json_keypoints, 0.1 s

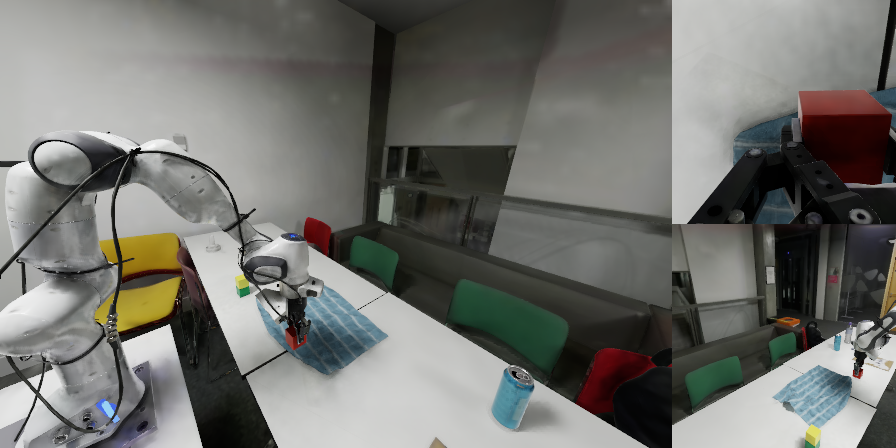R 456 -202 138, -2 -1 -100, 2 100 -1, 50. Camera 158 -706 708, 64 70 -31, 74 -67 3
{"arm": {"points": [457.9, -201.3, 258.0, 454.9, -237.4, 138.4, 456.2, -167.5, 137.6]}}

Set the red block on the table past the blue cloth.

{"arm": {"points": [469.0, -252.0, 245.0, 467.9, -266.5, 124.9, 467.9, -236.6, 125.0]}}
